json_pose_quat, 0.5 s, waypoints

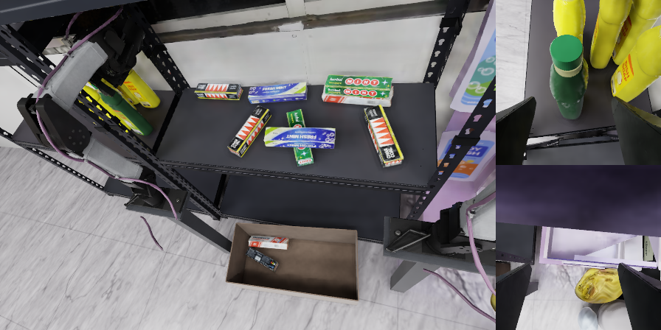R 112 -678 222, 84 0 -54, 2 -100 3, 87. L 271 535 266, 10 93 -35, 100 -10 2, 76. Camera -224 -226 732, 42 38 -82, 25 -92 -30
{"right": {"position": [0.112, -0.678, 0.222], "rotation": [0.006, 0.878, 0.016, 0.479], "gripper": 0.087}, "left": {"position": [0.271, 0.535, 0.266], "rotation": [0.376, -0.605, -0.557, -0.427], "gripper": 0.076}}

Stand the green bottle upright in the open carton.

{"right": {"position": [0.112, -0.678, 0.223]}, "left": {"position": [0.271, 0.585, 0.251], "rotation": [0.369, -0.605, -0.604, -0.365]}}
